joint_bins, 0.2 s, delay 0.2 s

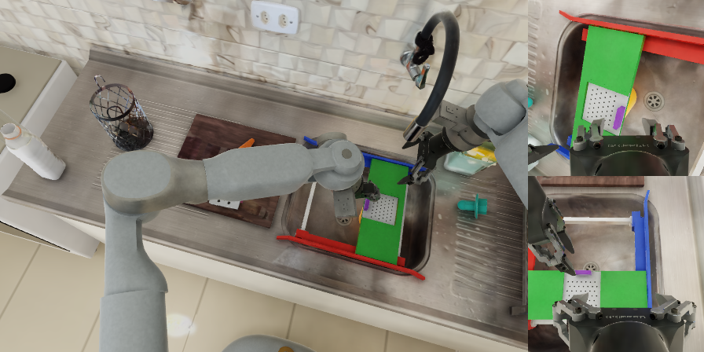R joints 44 75 -110 49 68 -10 -69, 641 -127 229, 0 32 -95, 100 -1 0, 101. L joints 155 63 -107 -87 3 -11 54, 542 -61 172, 18 -39 -90, -22 88 -42, 58. Camera 173 102 1025, 40 11 -91, 27 -96 0

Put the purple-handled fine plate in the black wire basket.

128 128 127 128 129 128 128 255 135 120 123 136 109 119 127 149
